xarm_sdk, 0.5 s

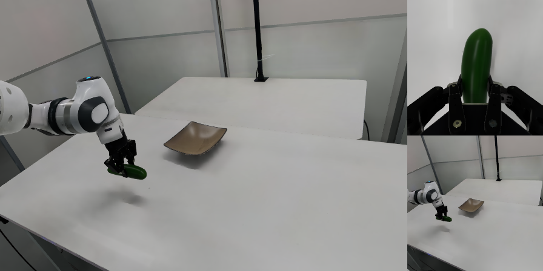R 500 196 112, -1 -1 -100, -98 -19 1, 43. Camera 119 -535 677, 63 57 -53, 57 -80 -18
arm.set_servo_cartesian([500.1, 196.3, 112.2, 179.5, -0.3, -78.8])
arm.set_gripper_position(408)

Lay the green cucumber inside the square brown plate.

arm.set_servo_cartesian([496.8, 197.2, 113.4, 179.5, 0.4, -78.4])
arm.set_gripper_position(28)
